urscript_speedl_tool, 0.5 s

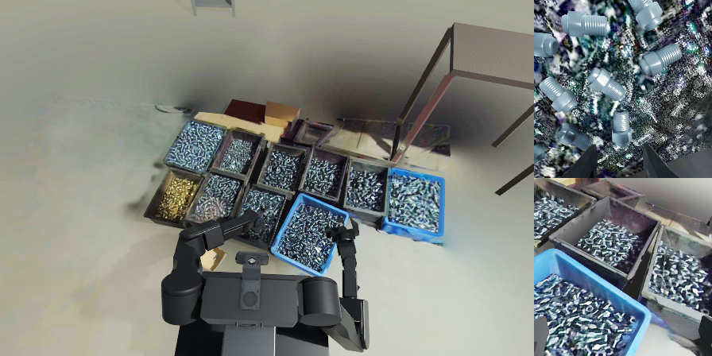R 360 1240 569, 5 36 93, 96 -27 6, 99. L -43 1422 617, 7 99 11, 81 1 -59, 30. Camera 1577, 1 84 55, 100 -1 0

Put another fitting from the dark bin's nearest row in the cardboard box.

speedl(in_tool([0.000, 0.000, 0.000, 0.00, 0.00, 0.00]), a=5) # right
rq_move(1) # right
speedl(in_tool([-0.003, 0.004, 0.035, 0.00, 0.01, 0.00]), a=5) # left
rq_move(174) # left
